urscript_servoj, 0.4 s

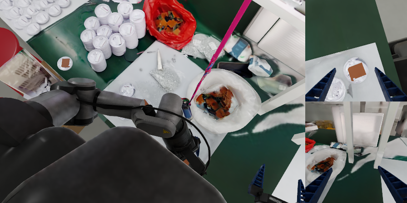R joints 30 -12 -30 -131 97 -45 32, 337 -323 230, 93 24 -28, 26 -97 2, 101. L joints -35 19 -53 -100 -126 -72 -48, 219 -109 58, -15 -55 -82, -97 25 0, 84. Camera 131 -13 879, 22 18 -96, 62 -78 0
servoj([0.5187, -0.2055, -0.5174, -2.2812, 1.6869, -0.7854, 0.5637]) # right
rq_move(0) # right
servoj([-0.6125, 0.3235, -0.9223, -1.7514, -2.1916, -1.2538, -0.8412]) # left
rq_move(43) # left

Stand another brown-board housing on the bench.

servoj([-0.5971, 0.3171, -0.9405, -1.7012, -2.1990, -1.2097, -0.8009]) # left
rq_move(42) # left
